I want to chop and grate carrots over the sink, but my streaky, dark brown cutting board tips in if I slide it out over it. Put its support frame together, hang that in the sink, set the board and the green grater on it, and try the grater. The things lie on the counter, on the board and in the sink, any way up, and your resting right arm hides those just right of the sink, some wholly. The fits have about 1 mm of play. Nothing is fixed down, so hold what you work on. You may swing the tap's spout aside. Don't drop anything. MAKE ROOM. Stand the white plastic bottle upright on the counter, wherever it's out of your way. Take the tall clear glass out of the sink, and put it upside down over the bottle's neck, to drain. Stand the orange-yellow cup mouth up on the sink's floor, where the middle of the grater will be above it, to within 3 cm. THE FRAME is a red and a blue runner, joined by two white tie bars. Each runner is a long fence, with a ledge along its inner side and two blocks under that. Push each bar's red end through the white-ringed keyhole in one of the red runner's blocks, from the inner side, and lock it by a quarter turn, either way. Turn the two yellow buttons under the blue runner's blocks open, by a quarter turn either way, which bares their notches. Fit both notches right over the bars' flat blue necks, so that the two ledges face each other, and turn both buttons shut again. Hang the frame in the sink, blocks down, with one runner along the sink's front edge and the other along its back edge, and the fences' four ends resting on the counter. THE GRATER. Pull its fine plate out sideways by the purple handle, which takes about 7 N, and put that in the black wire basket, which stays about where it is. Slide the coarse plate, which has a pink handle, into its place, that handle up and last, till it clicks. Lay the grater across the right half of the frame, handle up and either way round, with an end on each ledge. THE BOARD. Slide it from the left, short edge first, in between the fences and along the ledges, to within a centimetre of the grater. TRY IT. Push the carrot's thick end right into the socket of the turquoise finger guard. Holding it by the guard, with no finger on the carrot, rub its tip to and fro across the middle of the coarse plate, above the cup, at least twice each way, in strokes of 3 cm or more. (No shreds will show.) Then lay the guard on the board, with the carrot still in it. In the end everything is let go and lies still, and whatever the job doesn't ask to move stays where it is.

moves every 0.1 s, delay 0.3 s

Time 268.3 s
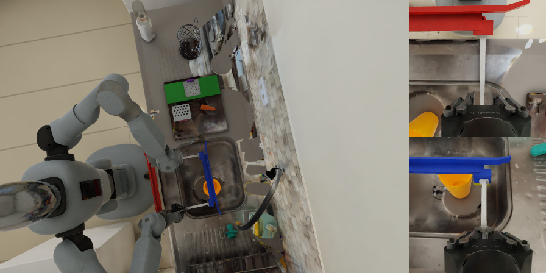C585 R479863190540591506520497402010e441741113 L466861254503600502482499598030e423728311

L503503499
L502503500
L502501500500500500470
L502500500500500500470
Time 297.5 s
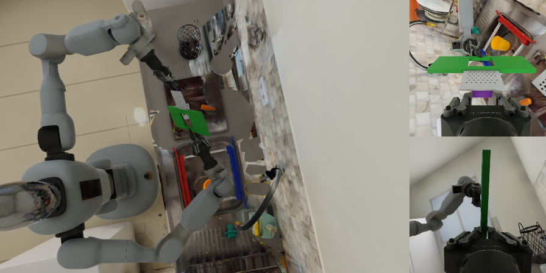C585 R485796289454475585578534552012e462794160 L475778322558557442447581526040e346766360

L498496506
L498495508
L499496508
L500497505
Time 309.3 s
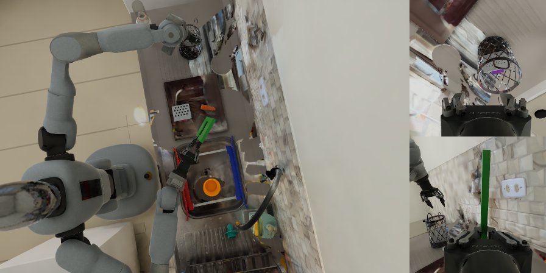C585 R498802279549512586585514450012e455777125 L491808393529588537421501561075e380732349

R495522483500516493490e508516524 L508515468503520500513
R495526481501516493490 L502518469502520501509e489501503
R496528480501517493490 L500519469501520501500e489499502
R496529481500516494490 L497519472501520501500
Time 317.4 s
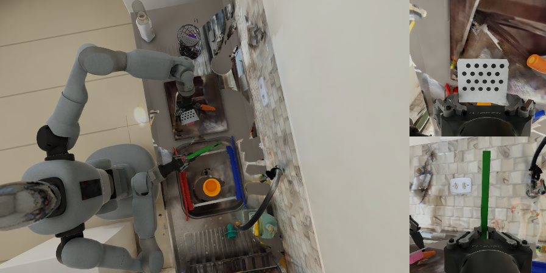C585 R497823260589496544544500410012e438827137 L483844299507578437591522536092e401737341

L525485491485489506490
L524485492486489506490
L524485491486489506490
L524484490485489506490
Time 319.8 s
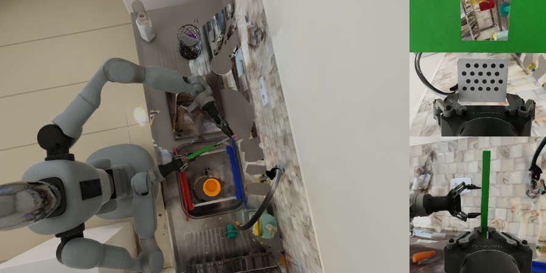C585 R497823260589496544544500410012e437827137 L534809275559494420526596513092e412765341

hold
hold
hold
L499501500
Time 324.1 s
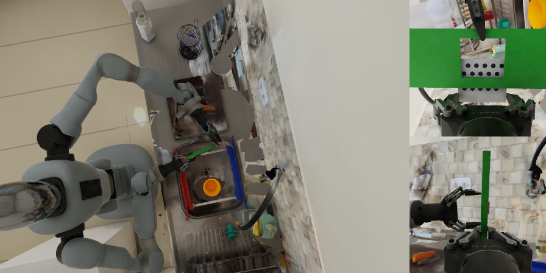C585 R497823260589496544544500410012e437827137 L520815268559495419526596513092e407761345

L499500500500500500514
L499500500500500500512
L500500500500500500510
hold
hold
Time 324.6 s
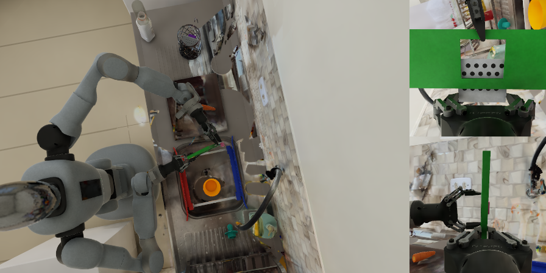C585 R497823260589496544545500410012e437827137 L520815268558495419526596513095e407761345

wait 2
L498501504
L495501507
L491500516
L488499521
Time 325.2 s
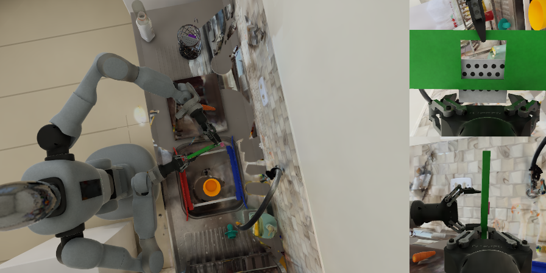C585 R497823260589496545545500410012e437827137 L520815268558495419526596513101e406761345

R501501496498500498490e493505496 L488497526
R501503492496500497490e492503491 L489496528
R502508483492500494490 L491494531
R501508478488499491490 L492494533
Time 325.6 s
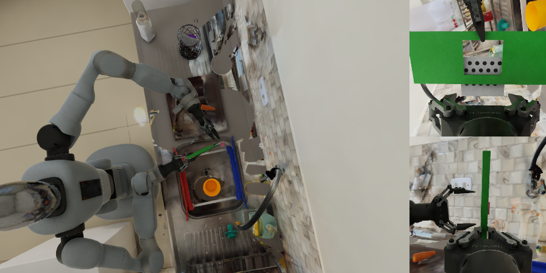C585 R496823260589495545545499411012e437827136 L516815275558495419526596513101e402761347

R500510473486498490490 L492494531
R499508471485498489490 L493495529
R499509470485498489490 L495496521
R498509471485498489490 L497497515
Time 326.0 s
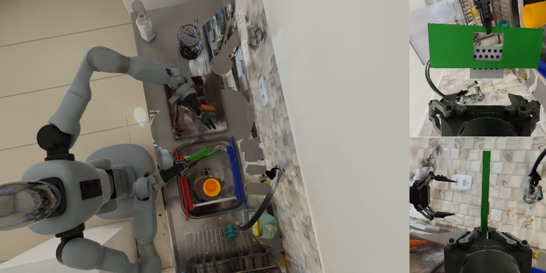C585 R497826253588493546544483412012e435825129 L512813286558495419526596512101e397760351

R498509471484498489490 L498499504503500500486
R498509471484498489490 L499502497506501500486
R498507473485498489490 L497503486511503500475
R498507474485498489490e496475479 L495506479515503500482
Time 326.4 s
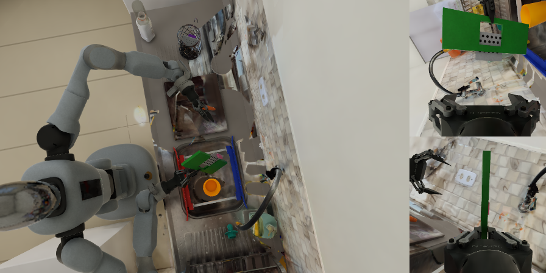C585 R497830242586489551542457420012e433817116 L510812294558496419526596513100e393759352

R498506477485498489490e497475481 L494503475517504500474
R498505478484498489490 L492505474519504501482
R498505480485498489490 L493505474519504500474
R498504481485498489490 L492504471519505500482
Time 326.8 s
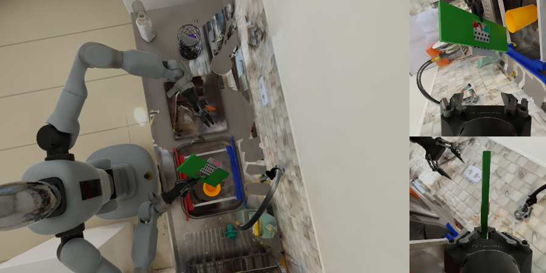C585 R496833232582488556536434434012e430807106 L509814289556510418527592530073e391754352

R498503484485498489490 L492506471519505500474
R499503484485498489490 L493505472519505500482e499482494
R498501487485498488490 L492507472519505500489e502482493
R499501487485498488490 L492505471519505500500
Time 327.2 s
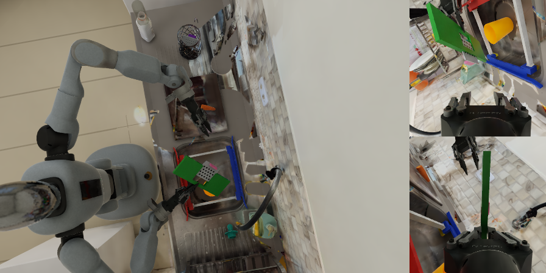C585 R494835225578489562526416452012e427800100 L507817280552534422528580553043e389745351

R498500490485497489490 L492504471519505500500
R499500490485498489490 L491506473519505501500
R498497493485498489490 L491507473519505501500
R495496497486497489490 L491507473520505500500
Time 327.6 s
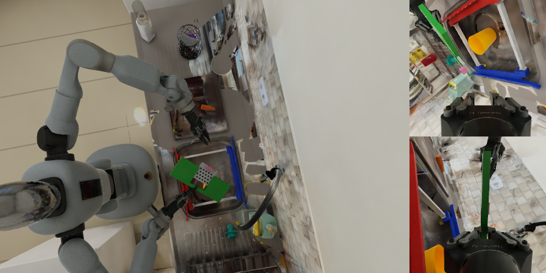C585 R492836221573491568513405473012e425793096 L505819270549554431532562572029e390737347

R494493499487496489490 L491507473520505500500
R495494500487497490490e499484496 L491507473519505501500
R497494500491498492490e500488498 L492506475518505501500
R497494501496499495490 L493505478517504500500
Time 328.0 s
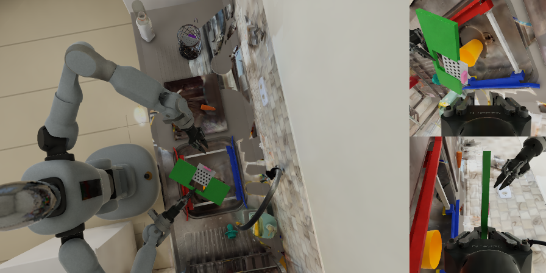C585 R491837219568495573499400495012e423788093 L503822261545572447536539585029e396726337

R498496500498500498490 L495504483512503500500
R499496500 L495504486510503500500
R499495501 L496504491509502500500
R499496501 L495503489508502501500
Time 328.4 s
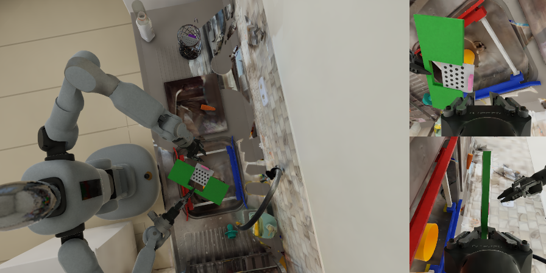C585 R489836220566498575489401507012e422784092 L501825253543583464541518590029e402716325

R499497500 L496503492506501501500
R499497500 L498502493505501500500
L499500496503501500500
L499501495504501500500
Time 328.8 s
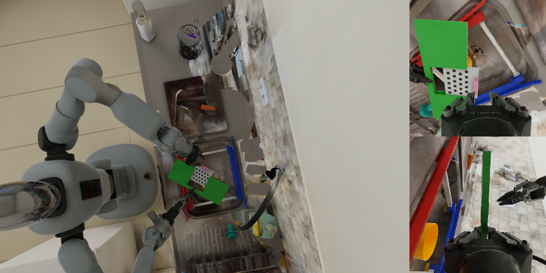C585 R489836220566499575489401508012e422784092 L499826249542587473543508590029e405712317

L499501495505501500500
L498501493505501500500
Re496504498 L500500496
Re496504498
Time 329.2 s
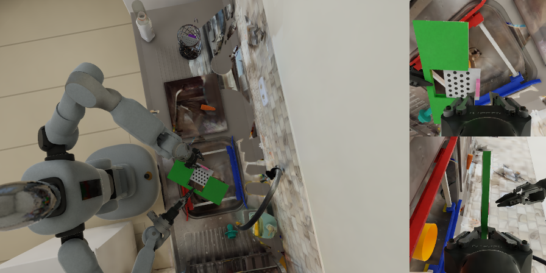C585 R489835220566498575489401507012e422784092 L499827247541588478544501590029e407710312

hold
hold
hold
hold
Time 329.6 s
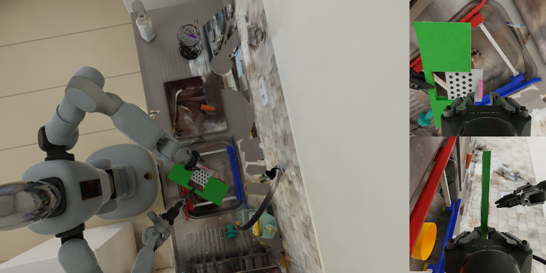C585 R489835219566498575489401507012e421784091 L499827246542589480544499590029e408709309

hold
hold
hold
L501503499
L502506498499501500500
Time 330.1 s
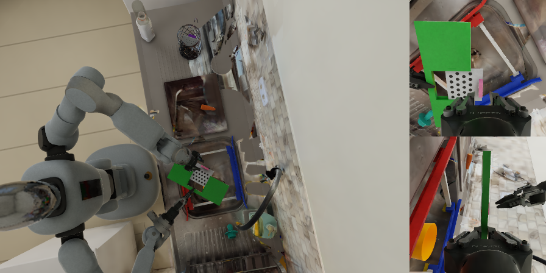C585 R489835220566498575489401507012e421785091 L499827246541589480544499590029e408709309

L504511497
L504512497
L504511497500501500500
L503509497
L503507498e506509505
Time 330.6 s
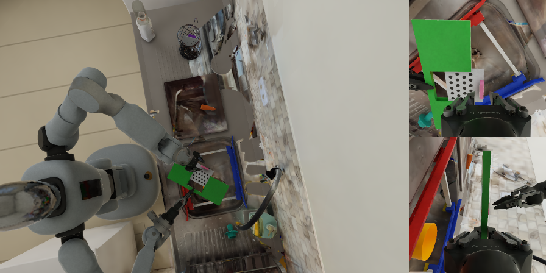C585 R489835220566498575489401507012e421785091 L500830244541589479545500589029e410711309

L503506499e505509506
L503505499
L502503499
L502503499
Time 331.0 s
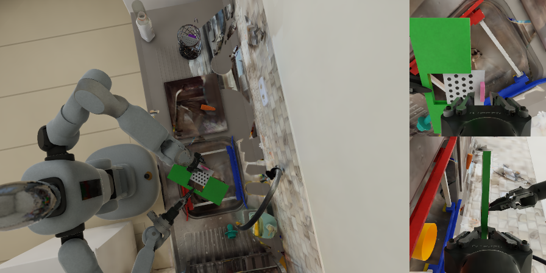C585 R489835220566498575489401507012e421785091 L501833244541589479546499589029e413713309

L502504499
L502504499500500500472
L501502500500500500472
L501500500499500500482e500503504
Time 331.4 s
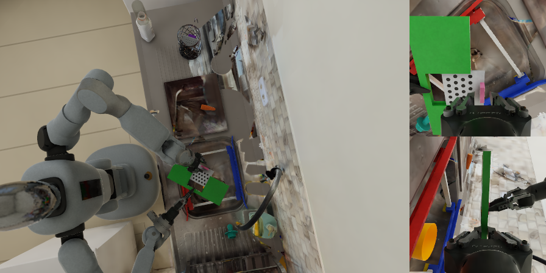C585 R489835220566498575489401507012e421785091 L501834243541589479546500589029e414715309

L500500500499500500493
L500500500500500500493
L500500500500500500493
hold
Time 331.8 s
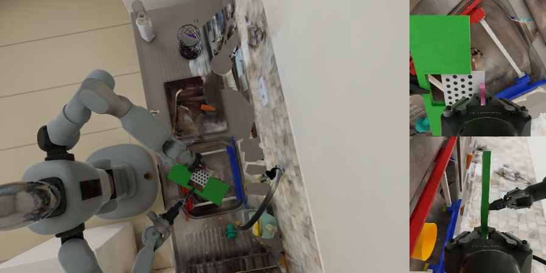C585 R489835220566498575489401507012e421785091 L502835243541589479546500589009e414715309

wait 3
L499500498
L498500496
L497500494
L497500493
L497500493
L497500493e502504503
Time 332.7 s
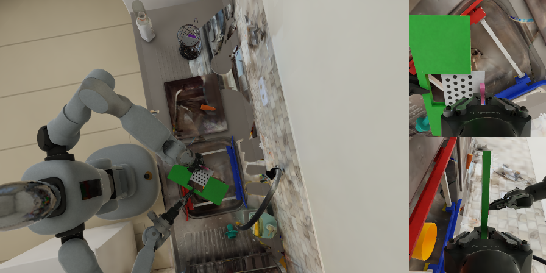C585 R489835220566498575489401507012e421785091 L502835243541589479545500589009e414716310

L496500492e502504504
L496500492
L497500494
L497500494
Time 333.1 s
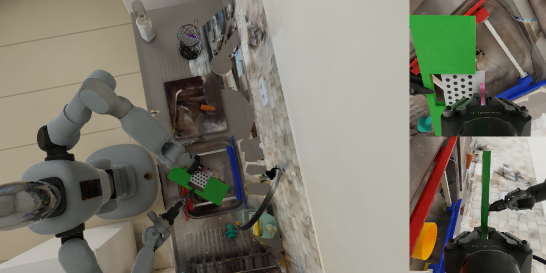C585 R489835219566498575489401507012e421785091 L501835241541589479546500589009e415716309

L496500493
L496500492
L496500493e502504502
L496500491e503505503
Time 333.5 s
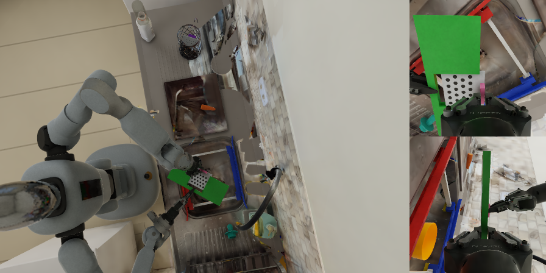C585 R489835219566498575489401507012e421785091 L500835239541589479545500589009e415717310

L495500490
L495500490
L495500490
L496500492
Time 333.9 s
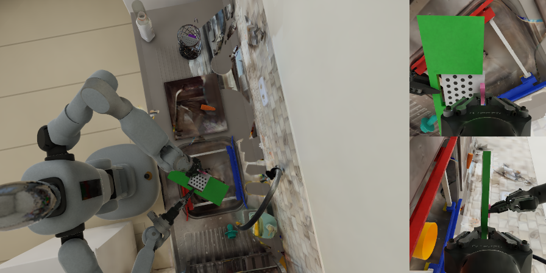C585 R489835219566498575489401507012e421785091 L499835238541589480545499589009e416717310

L497500492
L497500493e502503502
L497500493e501503503
L497500493
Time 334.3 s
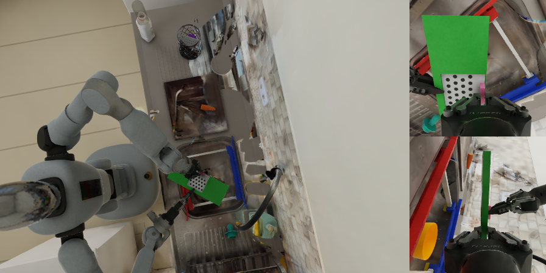C585 R489835219566498575489401507012e421785091 L498835236541589480545499589009e416717309

L497500493
L497500493
L497500493
L497500493
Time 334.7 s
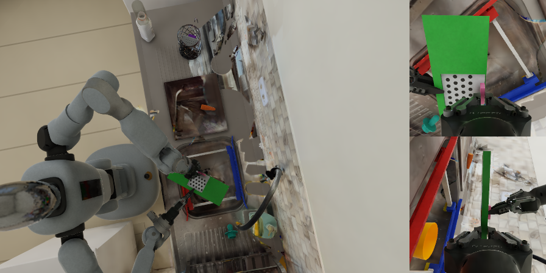C585 R489835219566498575489401507012e421785091 L498835236541589480545499589009e417718310

L498500496
L500500499
hold
L499500498
R500500501500499500525 L499500498
R500500501500499500525 L499500498
R502500500500500499521
R502504497499501500507
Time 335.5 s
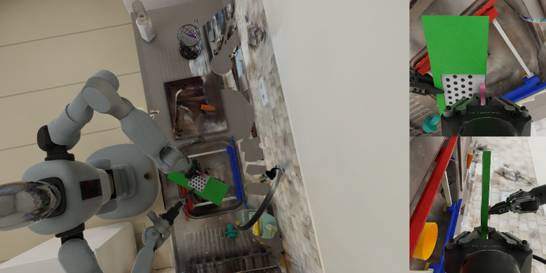C585 R489835219566498575489401507013e421785091 L498835236541589479546500589009e417718310

R501506497
R501505497
R501504497
R499503494
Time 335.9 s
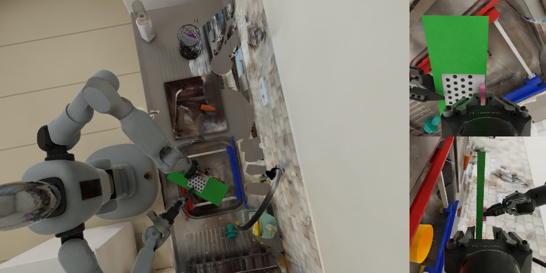C585 R489833221565496576488401506035e421785091 L498836236540589479546501589009e417719310

R495502491
R492502484499501501500
R488501480499502502500
R497501476496505504505 L502501499500498500493
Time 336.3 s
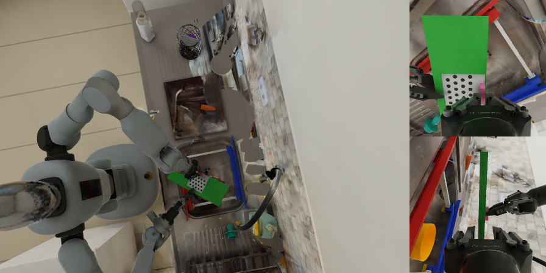C585 R489835219566497575488401507035e420784091 L498835236541589479546501589009e417719310

R506502475494508506505 L503503498500496500493
R516499475492511506509 L506508495500491500493
R520500476491512507506 L509511495500487500493e516513490
R523498477491512507509 L511513492501485500493e520518488
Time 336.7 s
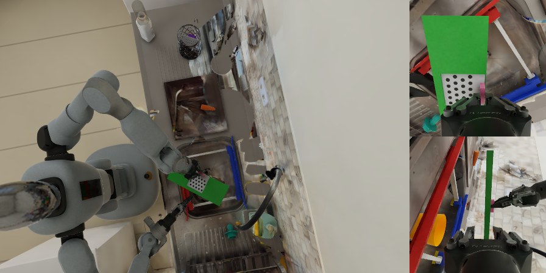C585 R487837210570505571493401513037e413781087 L498836236541589479544501590009e417719310

R523498476491512507506 L513513491500483501493
R523497477491511507509 L513513489500483501493
R523497477491511507506 L515513492500482500493
R523497476490512507509 L515514493500482500493e522530487
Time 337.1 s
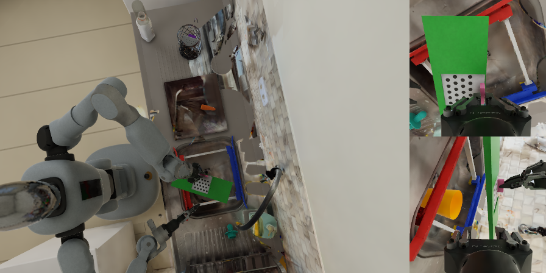C585 R496840198580523556508404527046e408777084 L501840233544589488526500597009e423723305

R523498477490512507506 L514514492501483500493e523536490
R523497480491511507500 L513513491500484501493
R524498479491511506500 L513511490499485500493
R527500474490512506500 L511507495499489499493e512524492
